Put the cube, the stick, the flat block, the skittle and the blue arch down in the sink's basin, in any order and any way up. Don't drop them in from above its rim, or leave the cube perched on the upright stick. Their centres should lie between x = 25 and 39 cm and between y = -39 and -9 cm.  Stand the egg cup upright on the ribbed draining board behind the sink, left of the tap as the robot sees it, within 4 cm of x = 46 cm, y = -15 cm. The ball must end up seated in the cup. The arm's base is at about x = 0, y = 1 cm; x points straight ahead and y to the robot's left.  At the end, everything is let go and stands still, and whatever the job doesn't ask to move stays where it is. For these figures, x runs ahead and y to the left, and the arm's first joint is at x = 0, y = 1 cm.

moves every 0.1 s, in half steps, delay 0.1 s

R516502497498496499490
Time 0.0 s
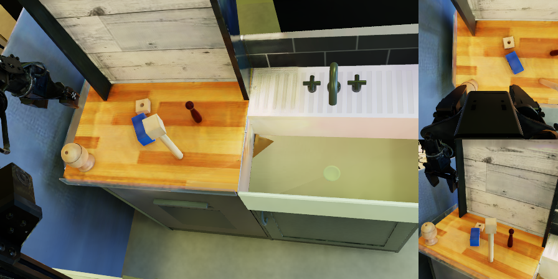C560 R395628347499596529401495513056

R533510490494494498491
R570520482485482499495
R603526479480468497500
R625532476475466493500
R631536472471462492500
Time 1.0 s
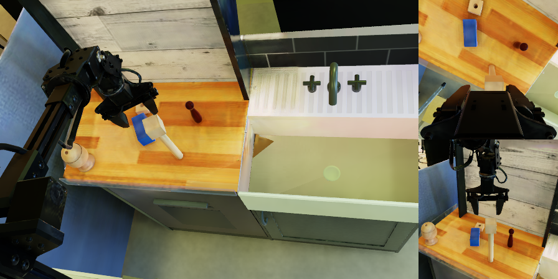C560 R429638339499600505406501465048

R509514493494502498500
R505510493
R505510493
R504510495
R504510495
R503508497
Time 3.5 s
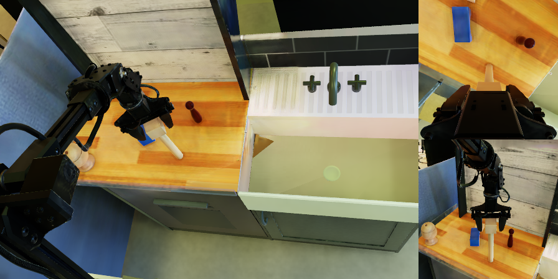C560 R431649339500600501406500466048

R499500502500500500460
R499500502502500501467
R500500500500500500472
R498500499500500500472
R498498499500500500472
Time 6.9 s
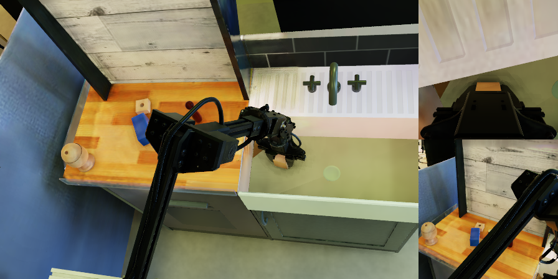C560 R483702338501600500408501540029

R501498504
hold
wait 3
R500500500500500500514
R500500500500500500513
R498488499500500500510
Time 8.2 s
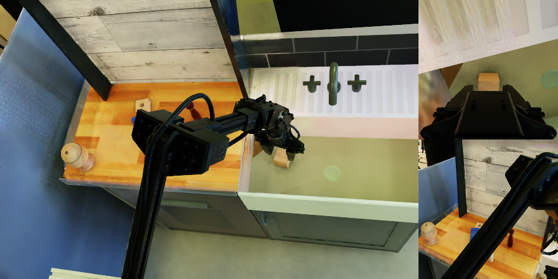C560 R482691339501600501409500541040

R438374495501476498500
R414386497503470497500
R394400499500468500500
R387406500500466500500
R389404503501468498500
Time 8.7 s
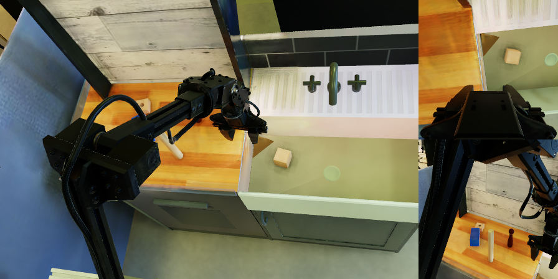C560 R465664338500600501403500524040

R394400507503468499500
R394420505503472499500
R394442501501478498500
R408472495499480497500
R422492493499484497500
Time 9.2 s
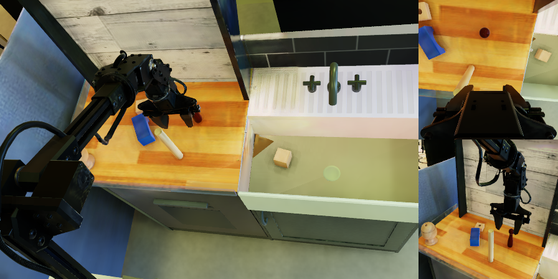C560 R440647339499600502400499505040

R452506492498490499500
R475514491498492499500
R491510490
R496504492
R498502495
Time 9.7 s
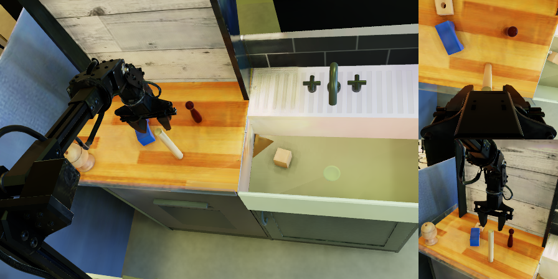C560 R432647339499600502400499500040

R498500495
R498500495
R498500495
R499502496
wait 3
R499514497500498500493
R499526497501498498493
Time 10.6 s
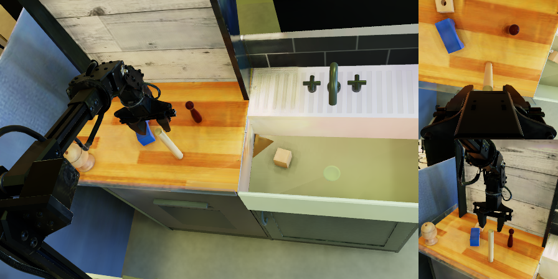C560 R431648338499600502400499500039

R501536498
R501544498
R501538496
R501526496
R501514498
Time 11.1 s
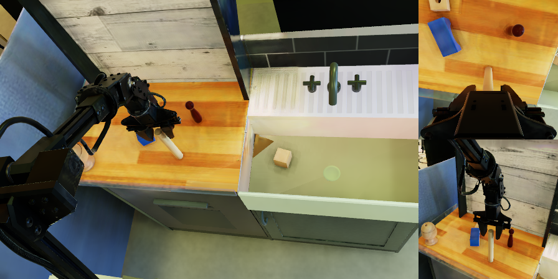C560 R431655338500600503400500499034

R501508498
R500506500
R500506500
R501504498
hold
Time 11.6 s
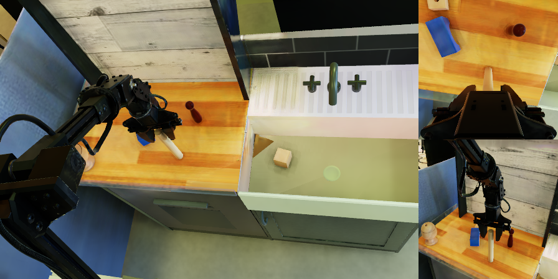C560 R432656338500600502400500499034

hold
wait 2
R500500500499500502466
R500500500499500502466
R500500500500502500481
R500500500500502500486
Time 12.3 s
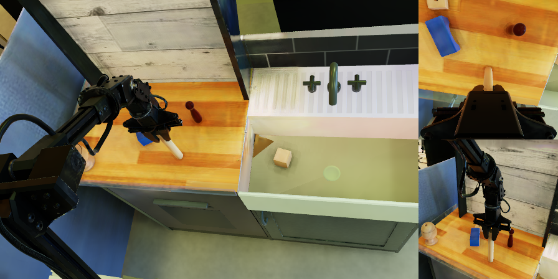C560 R432656338500600502400500499014

R500500500500500500486
R500500500500500500486
R500488500
R502476501
R515468499
R528466493500504500490
R564466487502512501490
R597472477502518501490
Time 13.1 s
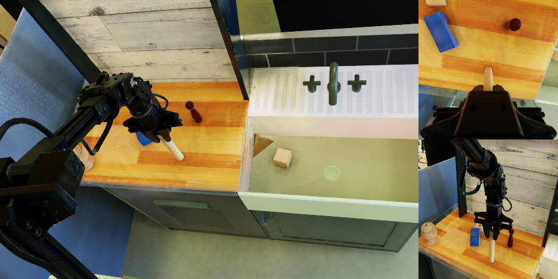C560 R434654337500600500400500500014

R626484473503528499490
R638496468500534500490
R642512470500540500490
R641528473500544500490
R638542477500544500490
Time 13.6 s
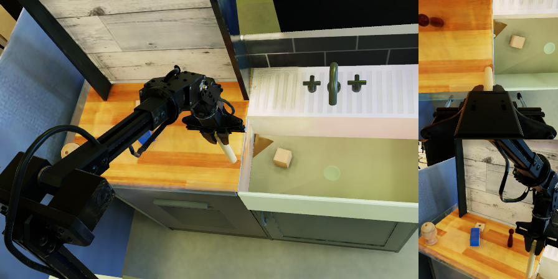C560 R464653330501600501403501523014

R637548478500546500490
R634548475499544502490
R631548472499542502490
R623546469500538500490
R613544470499532502490
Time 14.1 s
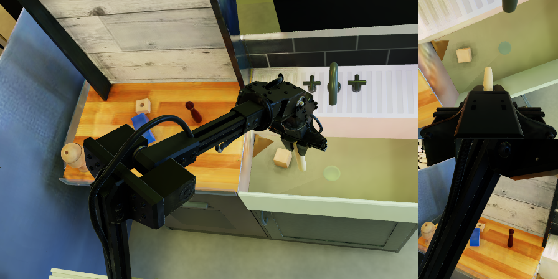C560 R495664326502600501415501553015

R599538471499526502490
R587536471499522502490
R570536476499516502490
R559534478499512504490
R533536484499508504490
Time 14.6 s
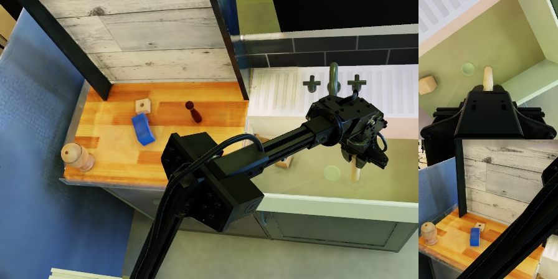C560 R517672322503600501426501568015

R516536491
R506526496
R506514500
R508504501
R508498501
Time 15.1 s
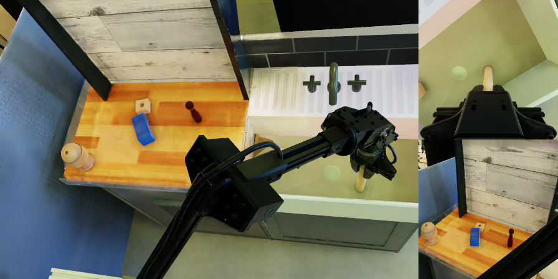C560 R519679320500600499428501570015

R508496501
R508496501
R506496502
R508494501
R506496500
R503496499
R502498501
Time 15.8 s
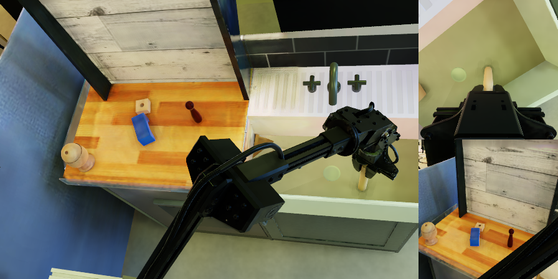C560 R520679320500600500429500570015

hold
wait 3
R498500499500500500534
R498500499500500500534
R500500500500500500525
R500500500500500500507
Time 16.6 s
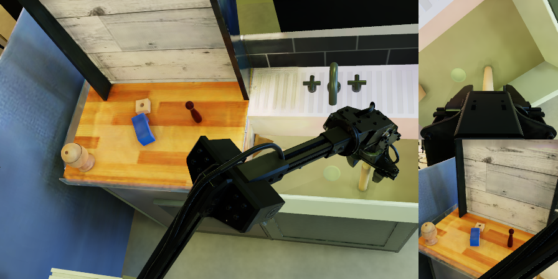C560 R520679320501600500429500570043

hold
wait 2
R500484500
R500468500
R483450505500498500500
R471426511500496500500
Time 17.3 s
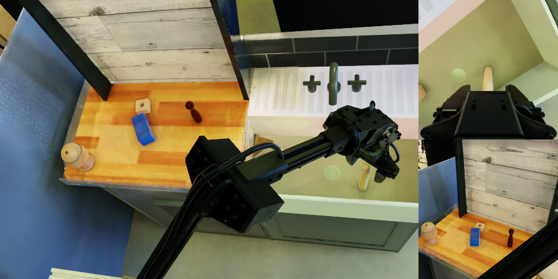C560 R520676320501600501429501570047

R430424530500488500500
R394432547500482500500
R369442564501476498500
R362448572501472498500
R360458571501468498500
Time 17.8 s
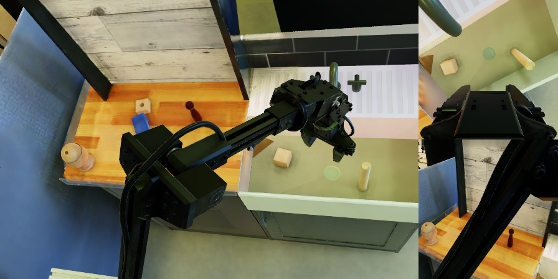C560 R500663327500600500421500561047

R358464571501466498500
R356472570501464498500
R354476569501462498500
R354484565500462500500
R352490564500462500500
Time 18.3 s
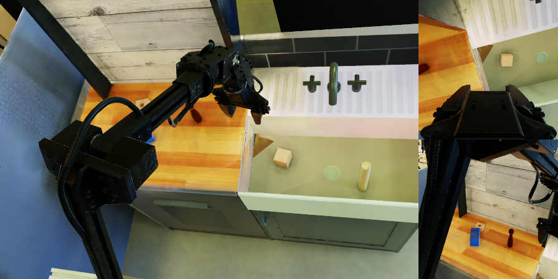C560 R468656344501600502407500538047

R353500562498464499500
R350508564498464499500
R350528557494466500500
R352542554494468500500
R363556545494472498500
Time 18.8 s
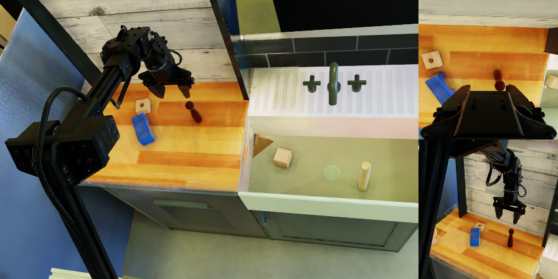C560 R431657363499600505400499509047

R377564537494476498500
R405570524494482498500
R430572511494488498500
R463556502494494498500
R482538498
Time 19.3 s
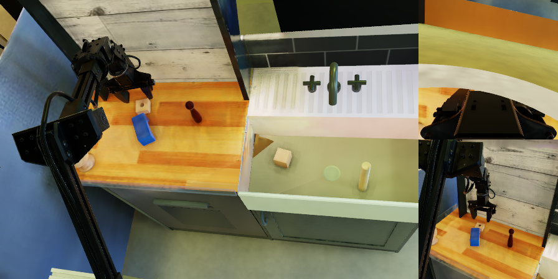C560 R411671370499600502400499495047

R492520499
R494508500
R494504500
R494502500
R494502500
R494502500
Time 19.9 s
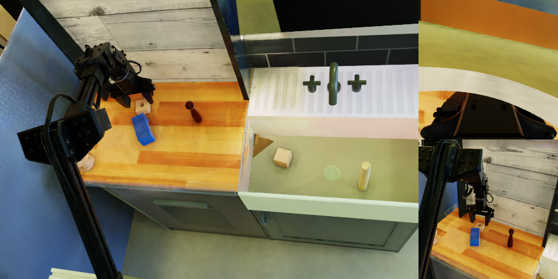C560 R410673370499600501400499496047

R496502499
hold
hold
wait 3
R503516499
R503530497
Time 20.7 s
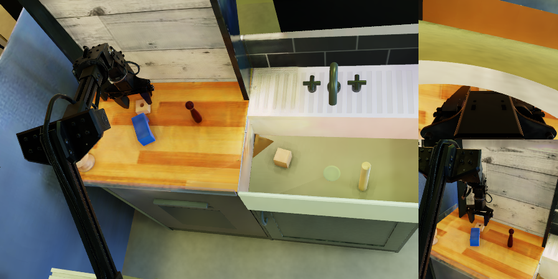C560 R410673370499600501400499496047

R501532496
R501528496
R503518497
R501508498
hold
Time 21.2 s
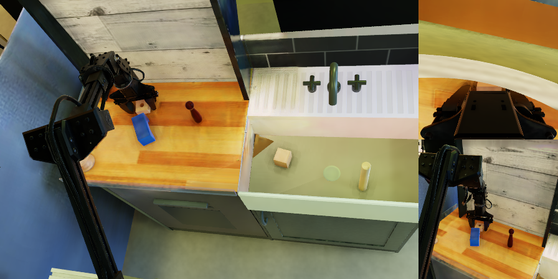C560 R410679370499600501400499496047

hold
R503500499500500500460
R500500500500498500460
R501500498500500500467
R503500499500500500471
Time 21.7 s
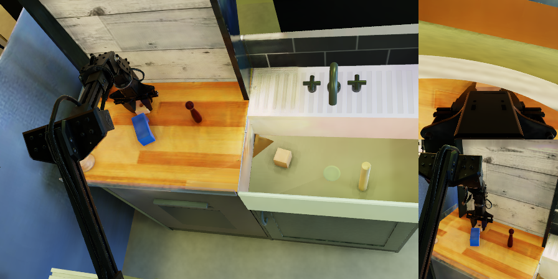C560 R410679370499600501400499496029

R500500500500498500471
R501498503500500500471
R502486501
R502472501
R508438496
R513408492500504500490
R538394484503510499490
R561400471503512499490
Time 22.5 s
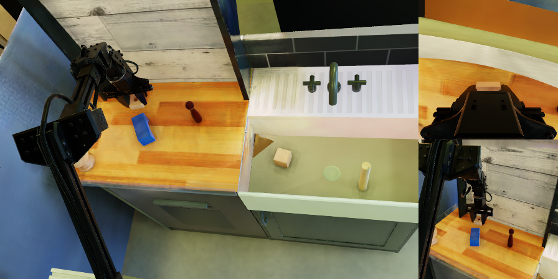C560 R410669368499600501400499496029

R596426451500518500490
R621444441502520501490
R630470433502524501490
R630486433502526501490
R626506432502526501490
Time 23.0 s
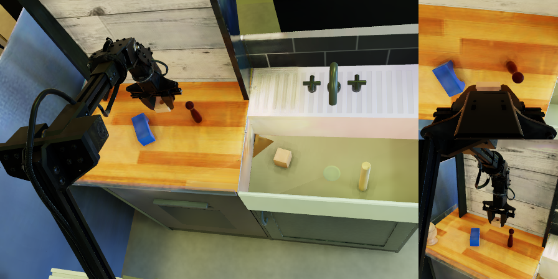C560 R434658354500600500401500510029

R625520430502526501490
R622534426502526501490
R617544427502528501490
R609558426499528502490
R600570427497528501490
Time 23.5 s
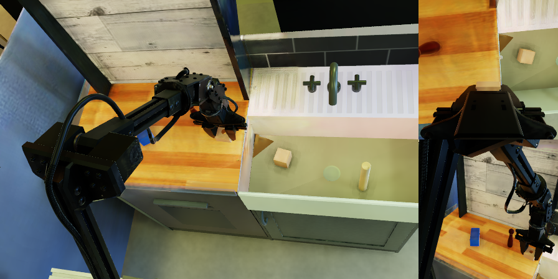C560 R462666338502600503404501527029

R583584432497524503490
R569590437496520505490
R547592451494518504490
R530590464495514502490
R512582479497510503490
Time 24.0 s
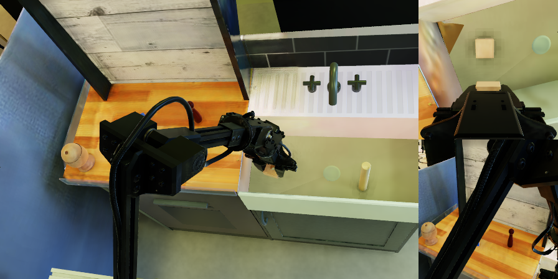C560 R479686326502600502409501542029

R506570494499508504490
R503556497499506504490
R501546496
R501530498
R503520499
